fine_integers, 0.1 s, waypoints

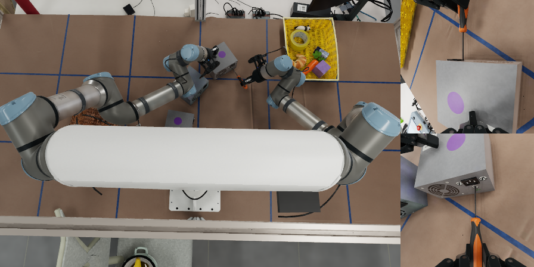R 555 -260 45, 4 49 -87, 50 -76 -40, 23. L 689 -91 100, 39 -42 -82, -45 69 -57, 0. Camera -147 -9 1627, 25 -1 -97, 1 -100 1
55525,-26003,4455,-25642,-6787,-2248,2349,68894,-9073,10014,-8279,26400,-7922,0

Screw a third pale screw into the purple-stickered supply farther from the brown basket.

55763,-26226,4451,-23994,-5980,-1333,0,68595,-8726,9324,-8232,26490,-7738,0
